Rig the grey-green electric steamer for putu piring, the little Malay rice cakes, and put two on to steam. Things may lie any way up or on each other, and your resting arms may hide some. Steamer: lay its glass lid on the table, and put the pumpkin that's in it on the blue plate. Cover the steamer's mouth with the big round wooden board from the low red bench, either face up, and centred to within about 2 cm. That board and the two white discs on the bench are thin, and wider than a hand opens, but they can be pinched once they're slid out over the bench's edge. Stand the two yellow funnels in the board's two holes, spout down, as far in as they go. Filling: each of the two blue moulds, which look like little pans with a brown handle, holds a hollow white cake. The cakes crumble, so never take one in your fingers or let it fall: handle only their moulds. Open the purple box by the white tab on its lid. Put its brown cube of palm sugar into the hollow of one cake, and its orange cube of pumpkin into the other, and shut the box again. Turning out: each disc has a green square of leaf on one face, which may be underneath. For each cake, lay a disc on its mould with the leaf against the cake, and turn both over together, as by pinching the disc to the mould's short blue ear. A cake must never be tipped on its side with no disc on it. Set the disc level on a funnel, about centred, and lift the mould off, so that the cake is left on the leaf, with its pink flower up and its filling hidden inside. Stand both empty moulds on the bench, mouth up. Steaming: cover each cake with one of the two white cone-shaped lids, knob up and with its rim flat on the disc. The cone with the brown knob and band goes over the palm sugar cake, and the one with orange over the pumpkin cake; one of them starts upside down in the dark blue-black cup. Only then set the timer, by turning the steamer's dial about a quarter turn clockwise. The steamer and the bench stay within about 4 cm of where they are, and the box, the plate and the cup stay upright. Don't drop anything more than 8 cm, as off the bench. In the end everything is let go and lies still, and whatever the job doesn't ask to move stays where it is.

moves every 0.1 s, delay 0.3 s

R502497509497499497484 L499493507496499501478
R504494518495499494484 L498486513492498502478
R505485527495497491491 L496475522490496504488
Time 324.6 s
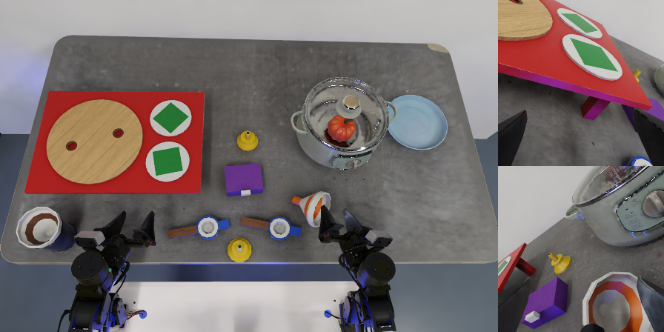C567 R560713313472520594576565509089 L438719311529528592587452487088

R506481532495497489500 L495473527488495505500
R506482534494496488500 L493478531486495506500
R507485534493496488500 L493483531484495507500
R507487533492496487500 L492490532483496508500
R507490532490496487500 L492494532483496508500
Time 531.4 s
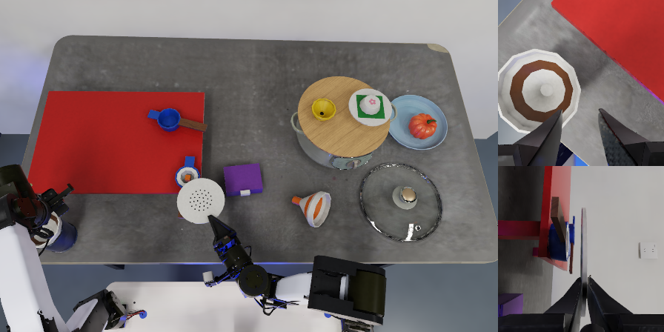C567 R485710307446503584497400502004 L391704306478594526573499568029

R502494500501501503498
R502494500500500503498
R502495500
R501498500
hold
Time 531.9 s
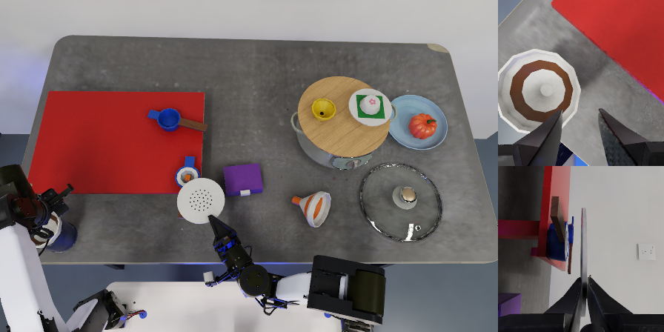C567 R485708307446502584498400501004 L391704306478594526573499568029

hold
R495501508
R490503516
R485505524
R482507527
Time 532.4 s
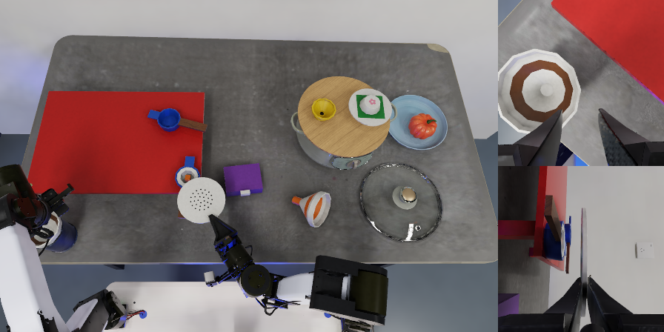C567 R485708308447501585499400501004 L391704306478594526573499568029

R480509529
R480509529
R487506517
R492510508
R493516505
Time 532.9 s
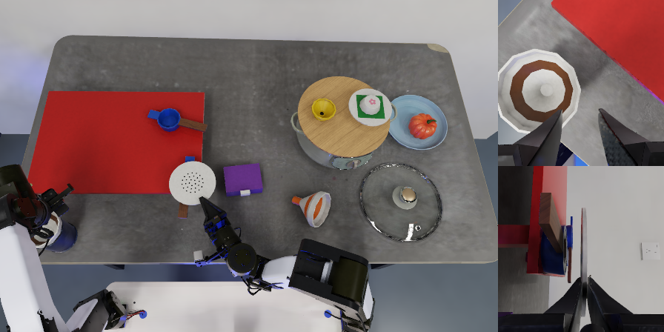C567 R477711322447501585500400501004 L391704306478594526573499568029

R495511503501499500527
R498502502501500501527
R499501500500499500518
hold
hold
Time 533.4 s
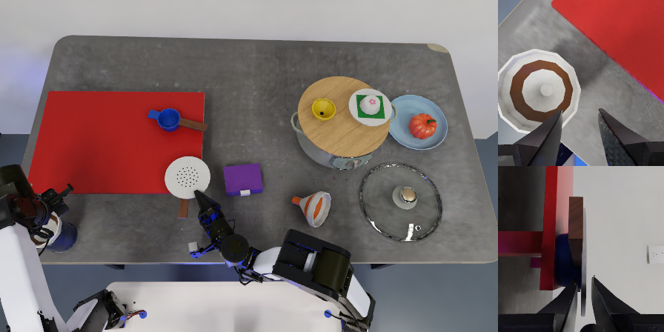C567 R475715324447501585500400501027 L391704306478594526573499568029

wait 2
R500503498
R502505497
R499504497500506500500
R495501498500511500500
R494499498500517500500
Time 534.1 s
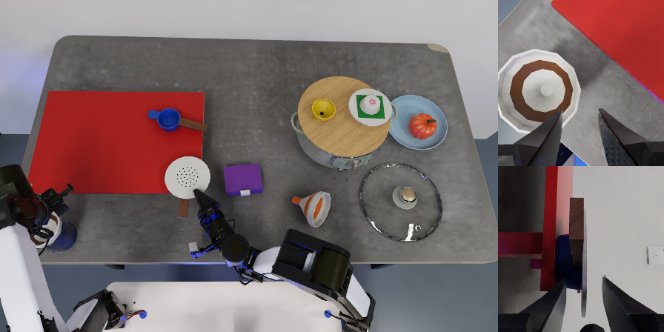C567 R475716324446501584500400501029 L391704306478594526573499568029

R495501498500521499500
R496503499499523498500
R497503500499522498500
R499503501499515498500
R500503501499514497500
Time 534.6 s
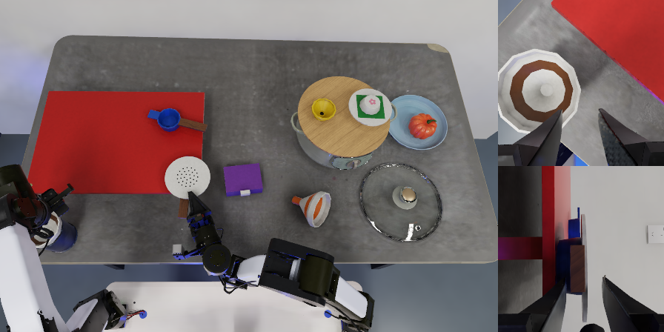C567 R471716322468500595502400501029 L391704306478594526573499568029

R498502501499516498500
R498502500500514498500
R497503500499514497500
R496501501499516498500
R499501500499512498471
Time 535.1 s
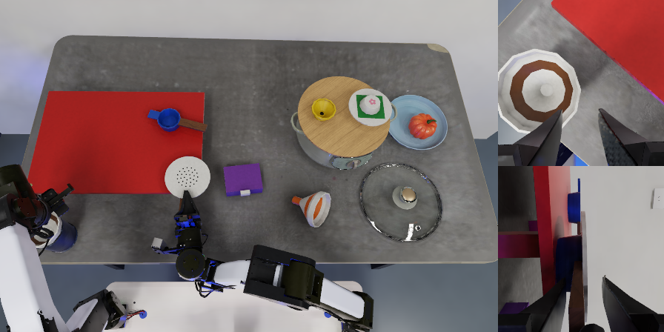C567 R469716323492500600502400501029 L391704306478594526573499568029

R502503499499506497471
R502501499500502498485
R501501499500501499491
R500500499500501500490
R500500499500501500490
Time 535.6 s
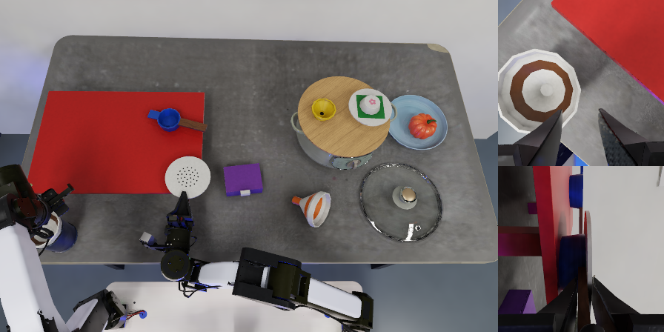C567 R468716323506501600500400501011 L391704306478594526573499568029

hold
hold
hold
hold
R501487499
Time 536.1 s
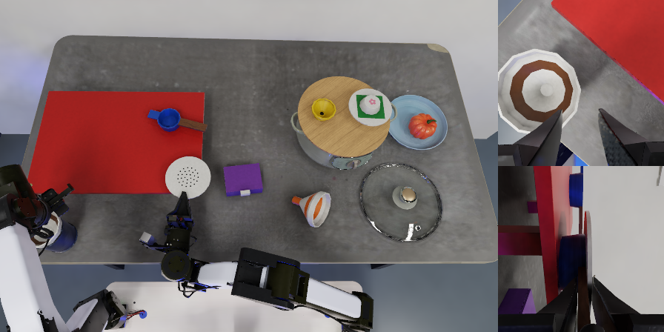C567 R468716323507501600500400501011 L391704306478594526573499568029

R502474497500500501490
R507471501501501509490
R511476505502502516490
R516488509502503520490
R518492512502504522490
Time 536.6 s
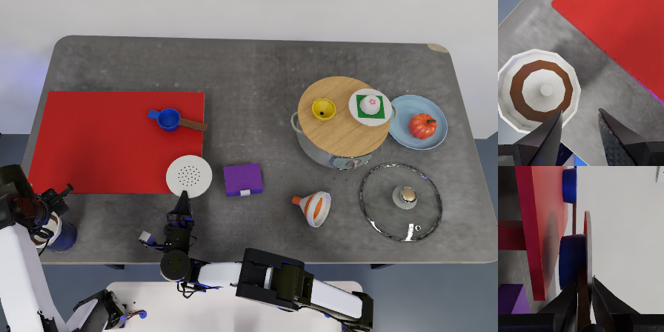C567 R469709322508501600503400501011 L391704306478594526573499568029

R517493512503504523490
R516495511504503523490
R517495510504503523490
R517493511505503524491
R517493511505504524490
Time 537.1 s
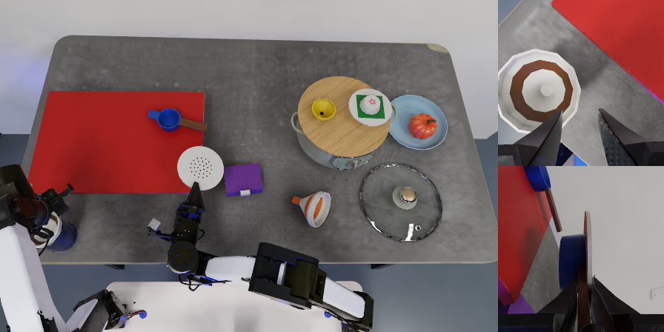C567 R477707327515502599533406497011 L391704306478594526573499568029

R517494511505504524490
R517493511506503524490
R517494511506503523490
R517494511506503523490
R516493512507503523491
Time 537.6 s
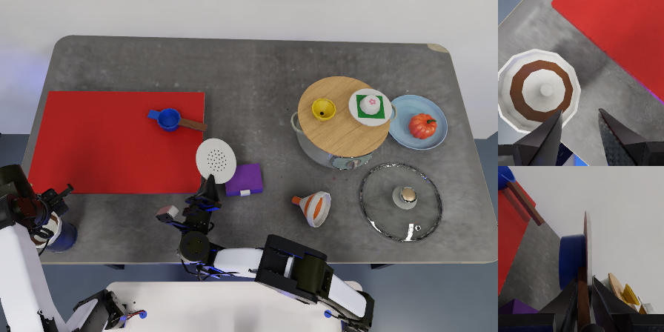C567 R486705332523502597562423487011 L391704306478594526573499568029

R516494512507503522490
R517495511507503522491
R517494511508503522490
R516494511508503522490
R517494511508503522491
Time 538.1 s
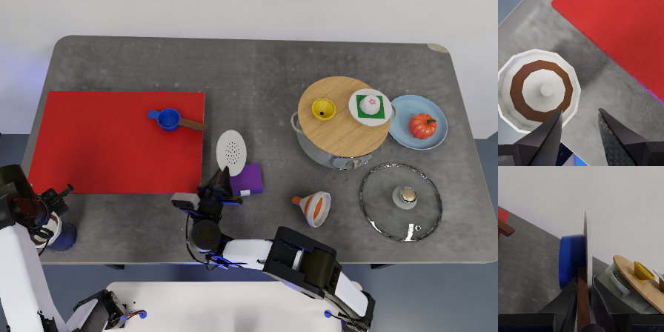C567 R495704337530502596582449475011 L391704306478594526573499568029

R516494511508503522490
R516495511509503521490
R516496511509503520490
R517495512509503521490
R517495512510503521490
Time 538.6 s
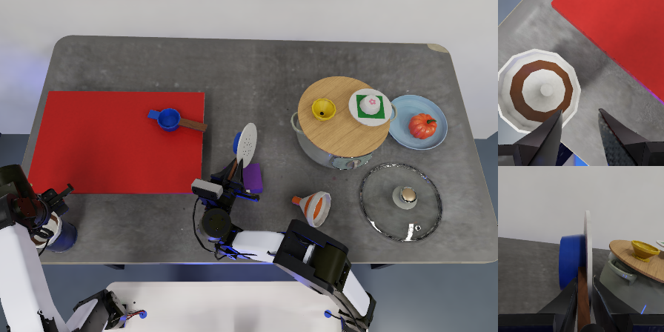C567 R503702342537502593592481464011 L391704306478594526573499568029

R516495512510502520490
R515495511511502519490
R515494512511502519490
R515494512512502520490
R516495512512502519490
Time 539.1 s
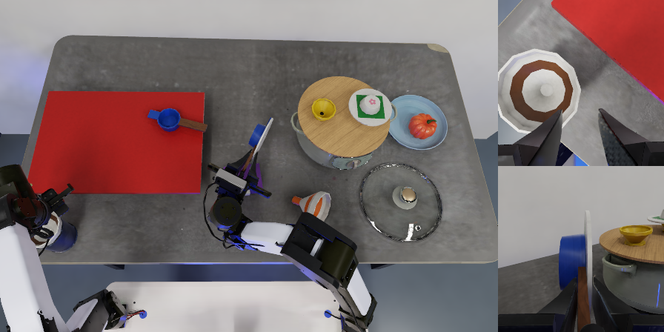C567 R512701347544501590589515456011 L391704306478594526573499568029

R515494512512501519490
R515494512512501518490
R515494512512501518490
R515495512513501518490
R515494512513502518490
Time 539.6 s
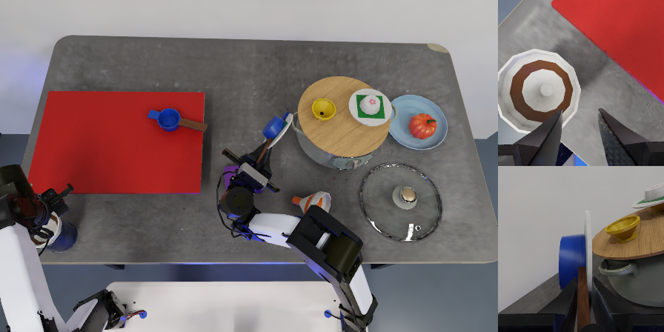C567 R521700352551500586575549456011 L391704306478594526573499568029

R515494512513502517490
R515495513513501517490
R515494513513501517490
R515494513513501517490
R515494513513501517490
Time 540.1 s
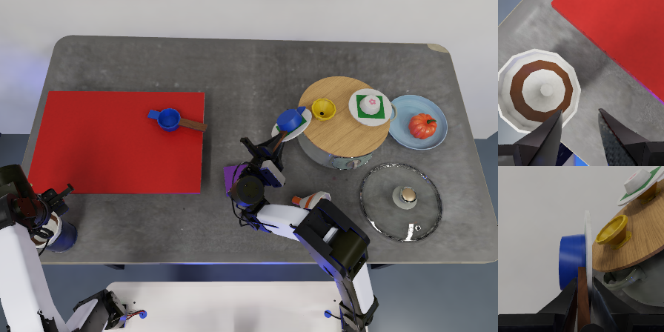C567 R529699357557499582554576463011 L391704306478594526573499568029

R514495513514501517490
R514495513514502516491
R514495512513502516491
R509496509508500510491
R507497508507499508491
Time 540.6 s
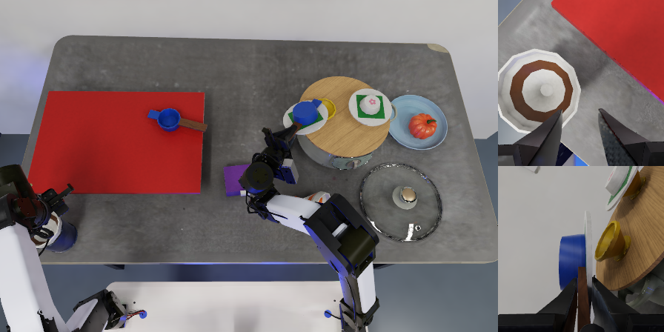C567 R538697362563499578528594479011 L391704306478594526573499568029

R506496508507499508491
R507496508507500509491
R505496507506500507491
R504497506505499505491
R505497506504499505491
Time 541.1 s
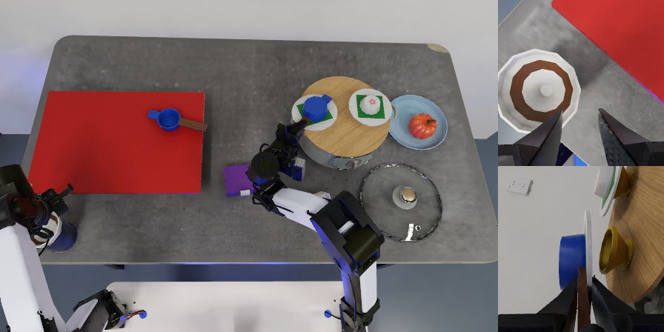C567 R543696365566499575512599491011 L391704306478594526573499568029

R505497507505500506491
R505497506505500506491
R503497505504499504491
R501498504
R499498503
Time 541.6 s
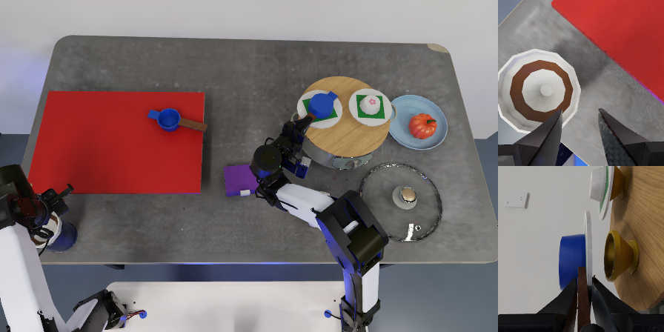C567 R546695367568500573502600499011 L391704306478594526573499568029

R499498502
R499498502
R500498502
hold
hold
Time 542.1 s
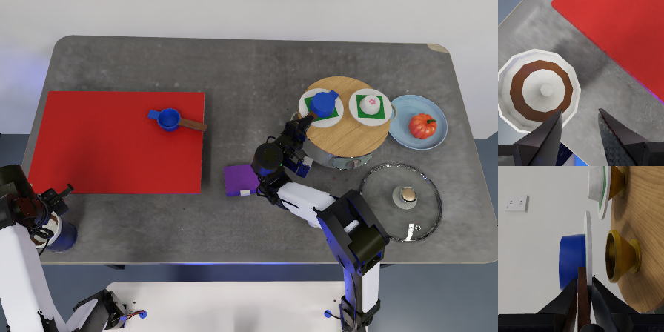C567 R546695368567500574500600500011 L391704306478594526573499568029

hold
hold
R503504503
R507509507
R509515509
R509517510
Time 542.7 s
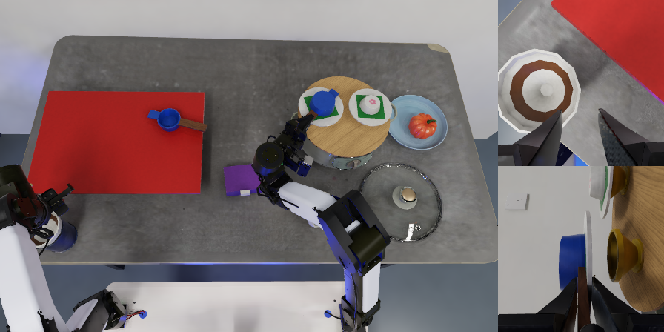C567 R546695368567500575500600500011 L391704306478594526573499568029

R506515506
R503514503
R500508500501500501518
R500504500500500501518
R500501499500500500513
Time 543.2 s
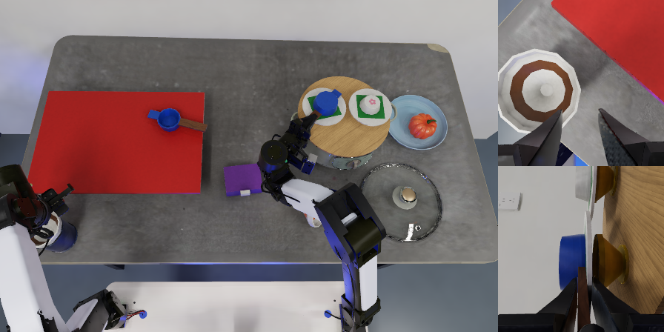C567 R550701372567500574501600500011 L391704306478594526573499568029

R500503499
R501503499
R500505499
R500504500
R497502496
